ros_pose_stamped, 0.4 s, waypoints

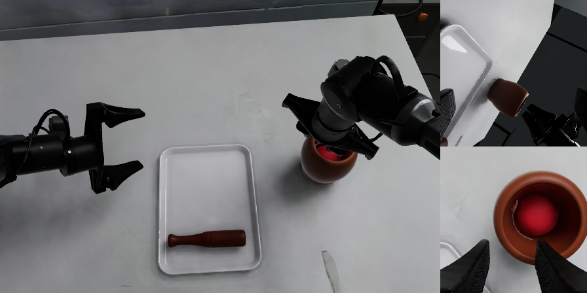R 330 -203 140, 22 -10 -97, -69 -72 -9, 37. L 374 125 135, 37 -83 -41, 51 -19 84, 99. Camera 17 23 745, 47 -7 -88, -14 -99 0
right_pose: {position: {x: 0.3297, y: -0.2030, z: 0.1395}, orientation: {x: 0.920, y: -0.373, z: 0.123, w: 0.003}}
right_gripper: {position: 0.0371}
left_pose: {position: {x: 0.3739, y: 0.1253, z: 0.1346}, orientation: {x: 0.771, y: 0.332, z: 0.005, w: 0.544}}
left_gripper: {position: 0.0993}

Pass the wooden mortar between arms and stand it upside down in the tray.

right_pose: {position: {x: 0.3396, y: -0.2017, z: 0.1511}, orientation: {x: 0.912, y: -0.383, z: 0.145, w: -0.019}}
right_gripper: {position: 0.0381}
left_pose: {position: {x: 0.3724, y: 0.1237, z: 0.1397}, orientation: {x: 0.769, y: 0.323, z: 0.009, w: 0.552}}
left_gripper: {position: 0.0998}
